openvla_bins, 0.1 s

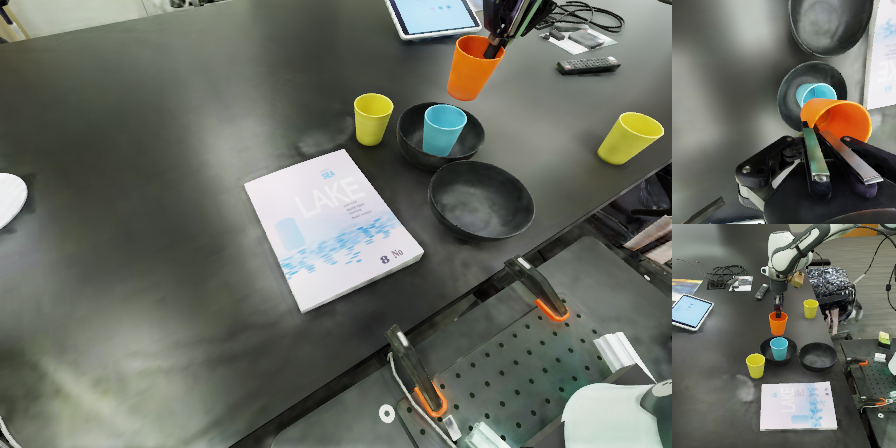R 267 -291 553, -17 61 77, -93 15 -33, 6. Camera 469, 3 -59 -81

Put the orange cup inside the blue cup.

126 131 131 128 127 128 1
